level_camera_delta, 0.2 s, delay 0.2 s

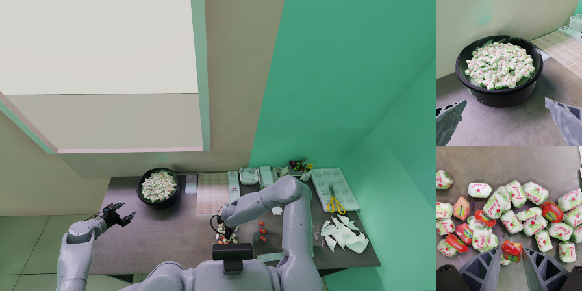R 70 1169 345, 0 100 0, 27 0 96, 18. L -457 1018 405, 40 58 71, 87 2 -49, 83. Camera 1220, 0 77 63, 100 -1 0

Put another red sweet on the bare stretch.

R536500494500509500482
